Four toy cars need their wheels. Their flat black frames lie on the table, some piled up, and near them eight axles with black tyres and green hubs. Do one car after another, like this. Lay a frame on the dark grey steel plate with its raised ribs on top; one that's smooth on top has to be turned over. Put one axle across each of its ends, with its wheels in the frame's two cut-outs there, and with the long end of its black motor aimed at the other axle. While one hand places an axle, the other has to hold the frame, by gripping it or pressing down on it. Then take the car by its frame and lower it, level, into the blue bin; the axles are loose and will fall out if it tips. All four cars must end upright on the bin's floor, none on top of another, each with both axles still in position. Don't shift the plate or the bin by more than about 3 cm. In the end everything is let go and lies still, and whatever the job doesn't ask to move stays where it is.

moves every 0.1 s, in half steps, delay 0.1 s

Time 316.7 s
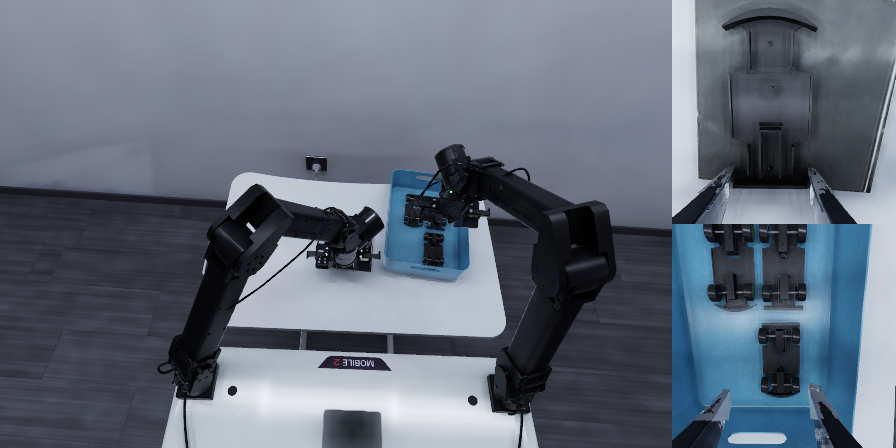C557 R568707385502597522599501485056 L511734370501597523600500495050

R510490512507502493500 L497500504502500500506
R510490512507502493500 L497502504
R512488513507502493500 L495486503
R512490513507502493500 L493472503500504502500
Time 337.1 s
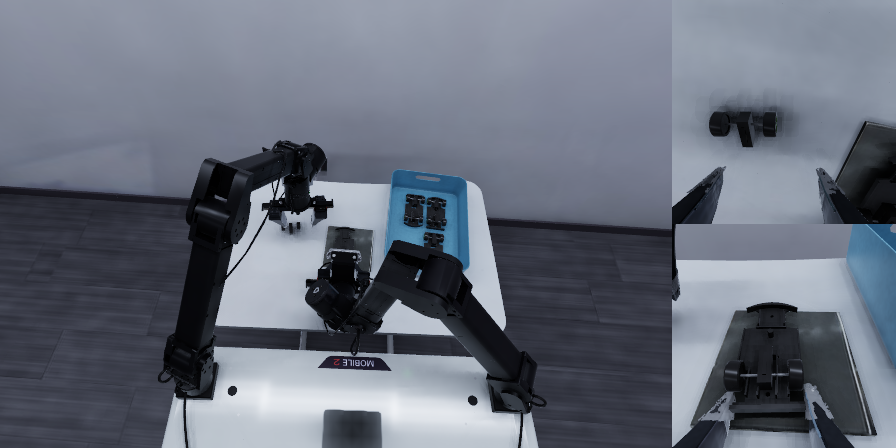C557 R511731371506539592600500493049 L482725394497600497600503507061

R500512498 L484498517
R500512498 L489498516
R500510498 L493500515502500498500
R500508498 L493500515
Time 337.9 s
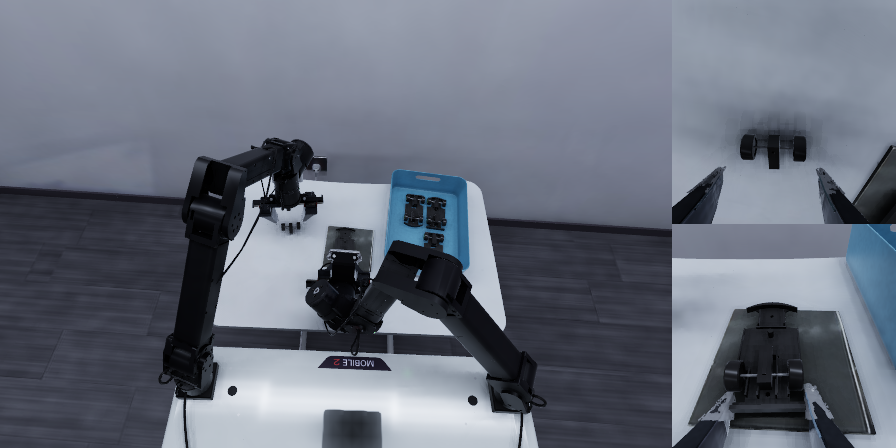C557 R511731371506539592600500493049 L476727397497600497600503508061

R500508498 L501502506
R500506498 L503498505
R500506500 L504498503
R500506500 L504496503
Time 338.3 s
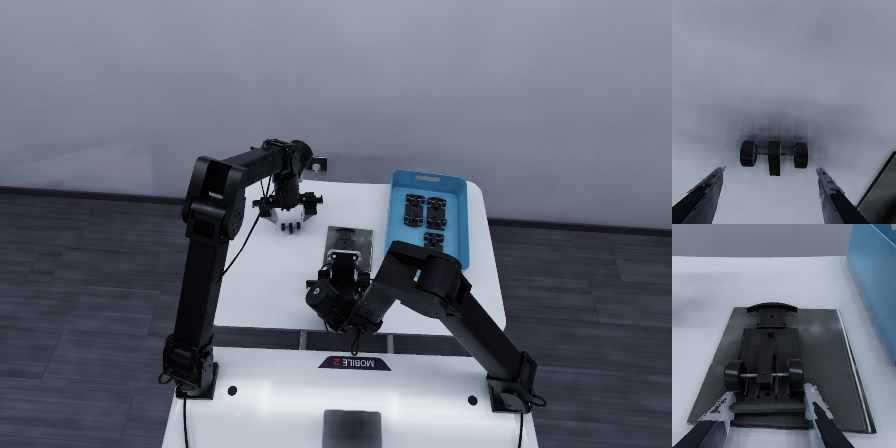C557 R511732371506540592600499494049 L476727398497600498600503508061

R500504500 L504496503
L504496503
L504496503
R500504500 L502496502
R500504500 L502496502
L502496502
L504496503
L504496503
L502496502
L502496502
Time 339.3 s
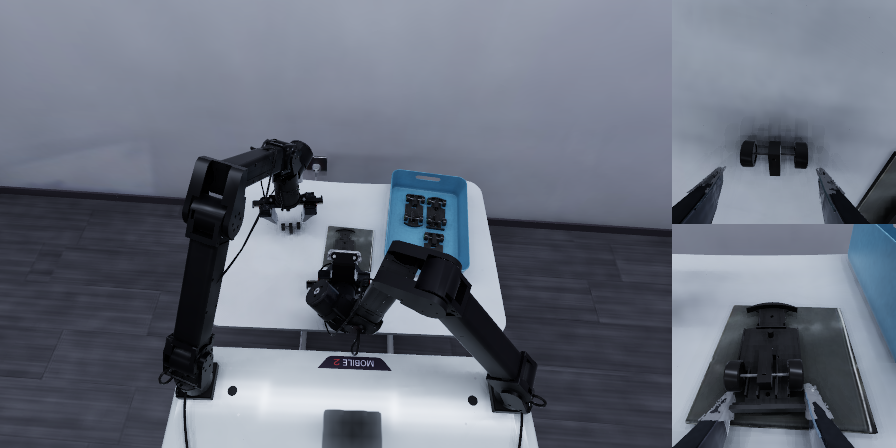C557 R511732371506540591600499494049 L476728398497600498600503508061

L504496503
L504496503
L504496503
L502496502
L502496502
L502496502
L502496502
L502496502
L502496502
L502496502
L502496502
L504496503
L502496500
L502498500
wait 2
L500512498
L501524496
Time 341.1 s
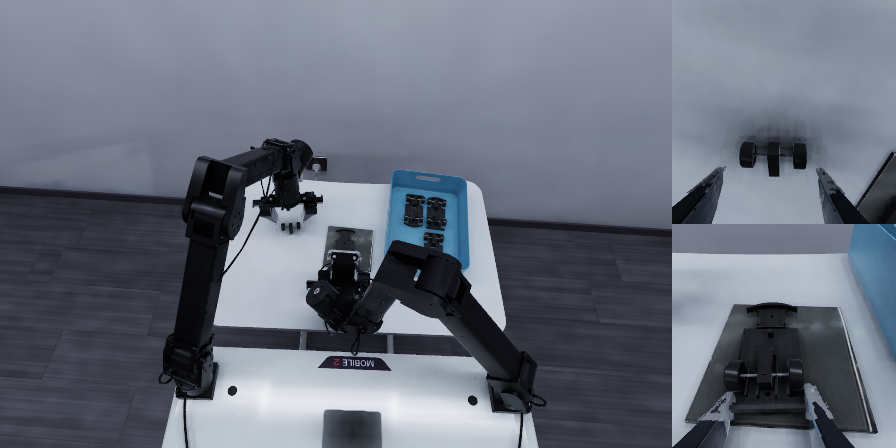C557 R511732371506540591600499494049 L476727398498600498600502508061

L501534496
L498538498
L498530498
L500522498
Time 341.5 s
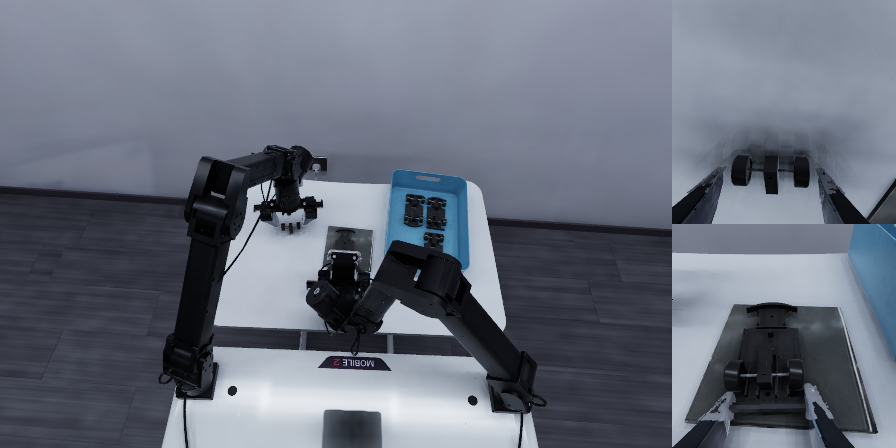C557 R511732371506540591600499494049 L476732398498600499600502508061

L500514500
L500512498
L499508496500498502481
L499506496500498502481
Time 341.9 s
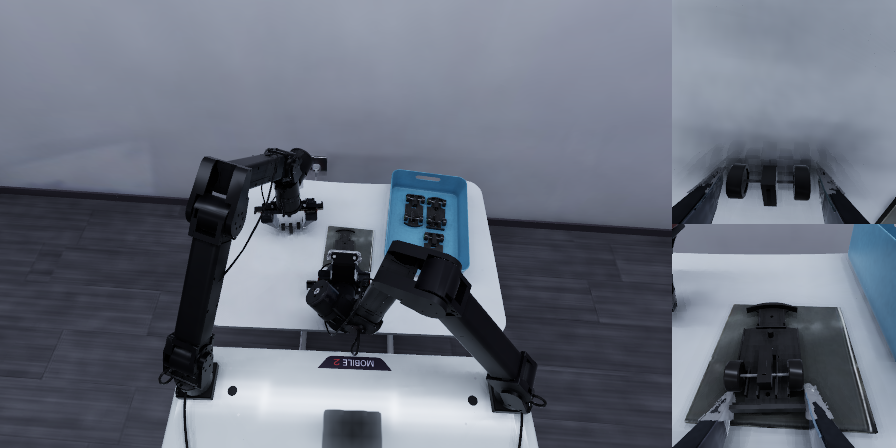C557 R511732371506540591600499494049 L476734398498600499600502508056

L498504498500498502489
L496504499500498502491
L496488499500498502491
L498472498500500502492
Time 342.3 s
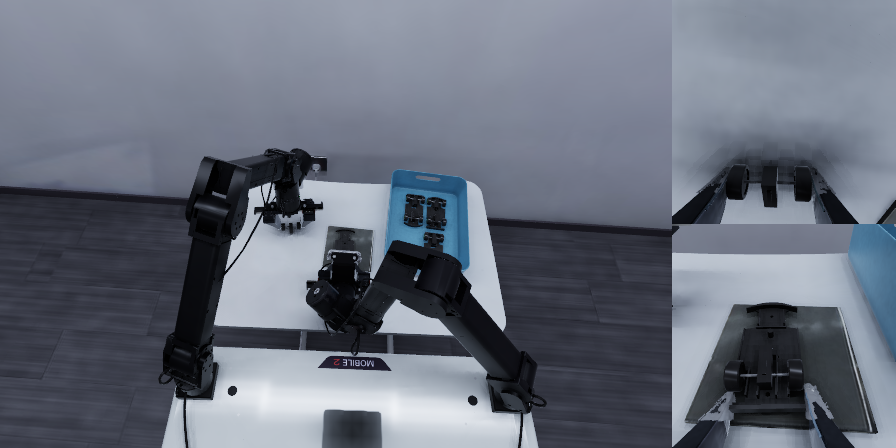C557 R511732371506540591600499494049 L476734398498600499600502508051

L530454492496502499490
L562442486496506499490
L582460478495508497490
L581482472492508498490
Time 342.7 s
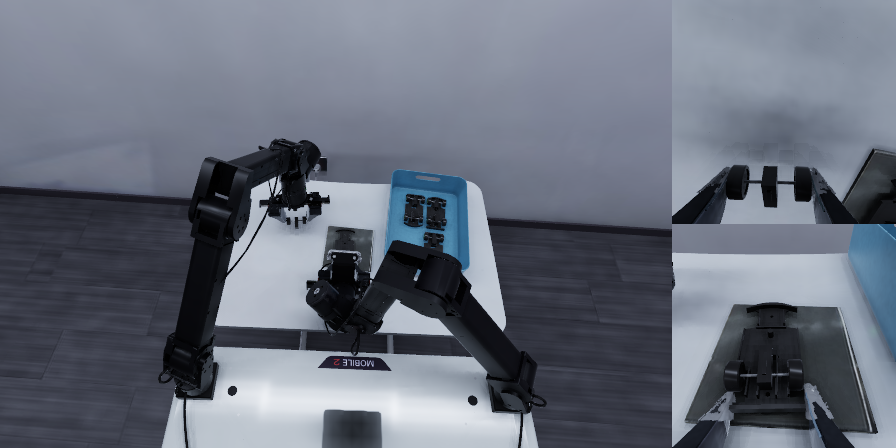C557 R511732371506540591600499494049 L483726397498600498600502506051

L572498476490506498490
L542504482492502500490
L544506482494502501490
L555506482494504501490
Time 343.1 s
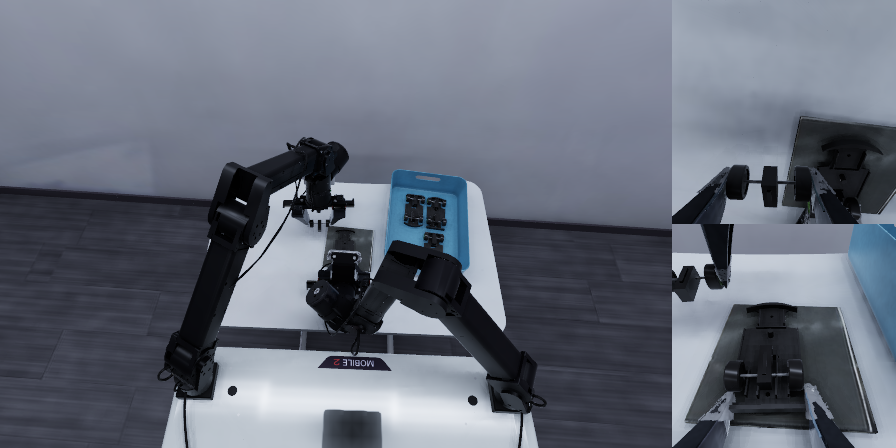C557 R511732371506540591600499494049 L497724394500600494600500500051

L558508483494504499490
L555510479492506498490
L542510484494502501490
L529512488494502501490
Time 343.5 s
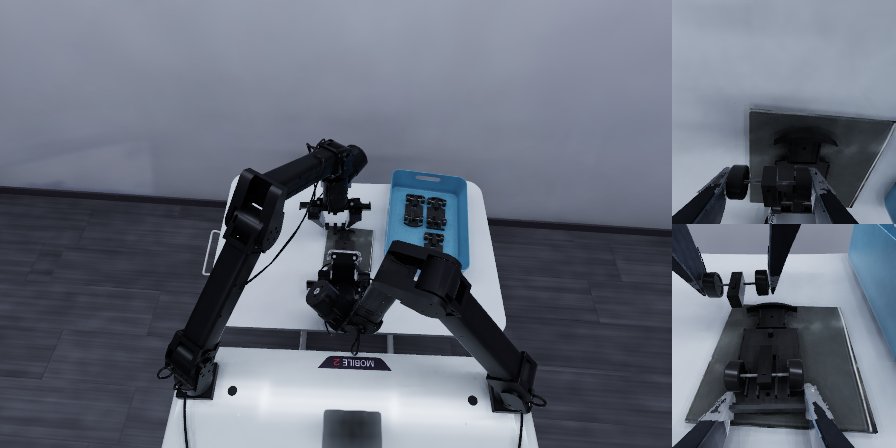C557 R511732371506540591600499494049 L507725392501600492600499497051

L520508490
L516512491
L512514492
L510516492
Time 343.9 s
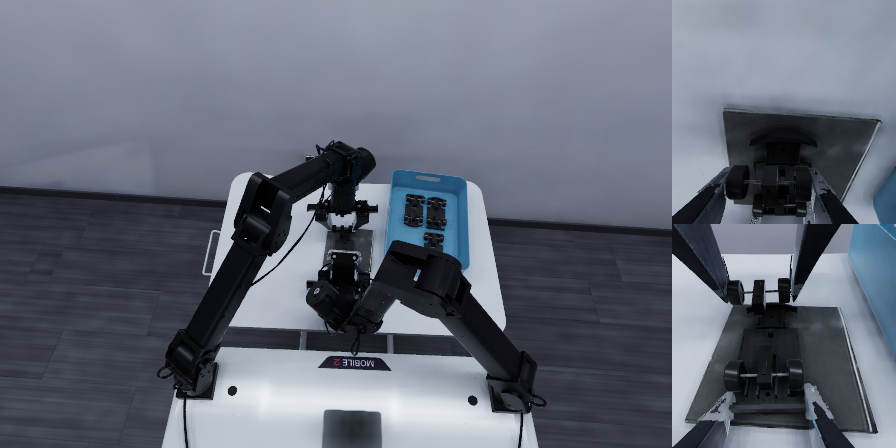C557 R511732371506540591600499494049 L510727391501600491600499496051

L509514494
L509514498
L506516499
L502514498
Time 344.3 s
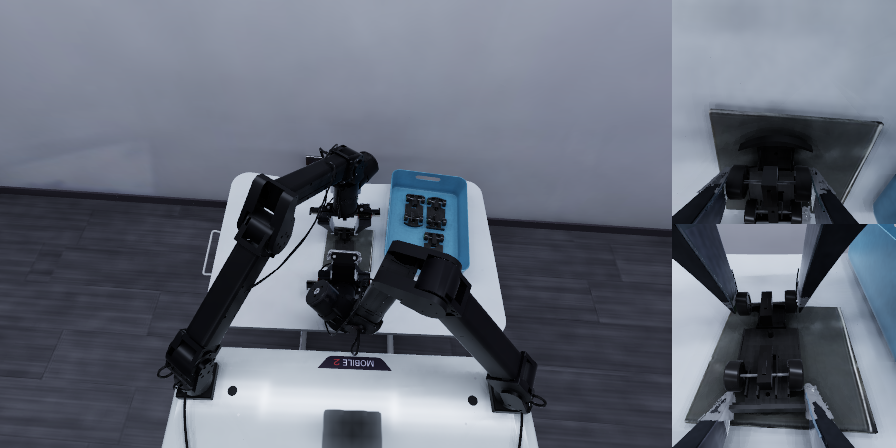C557 R511732371506540591600499494049 L512729390500600490600499496051

L500510498
L500508498
L500506498
L501506496
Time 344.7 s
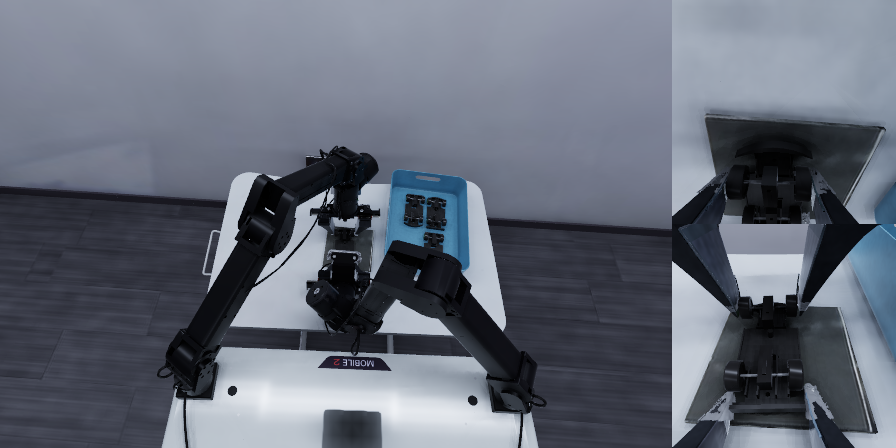C557 R511732371506540591600499494049 L512730390500600490600499496051

L500504498
L500504498
L501504496
L501504496
L500504498
L500504498
L501504496
L501504496
L500504498
L501504496
L501504496
L501504496
L501504496
L500504498
L500504498
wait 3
L500502498498504500490
L502502500498506500490
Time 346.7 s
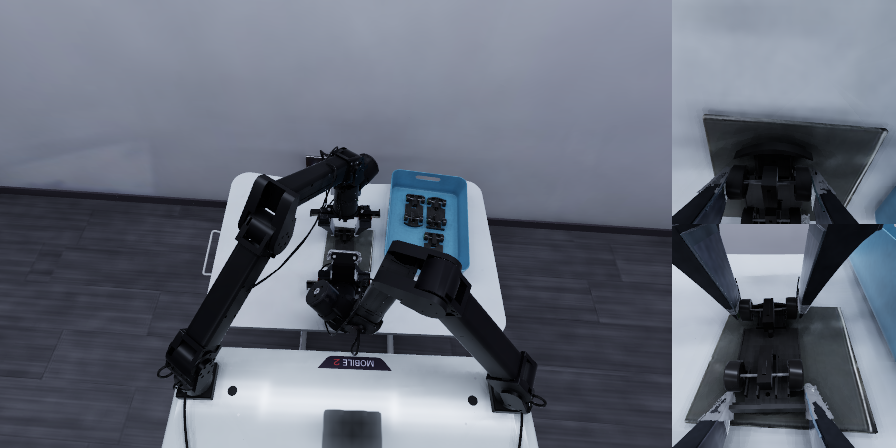C557 R511732371506540591600499494049 L512731390500599490600499496051

L502504500500506500490
L500504500500506500490
L500504498
hold
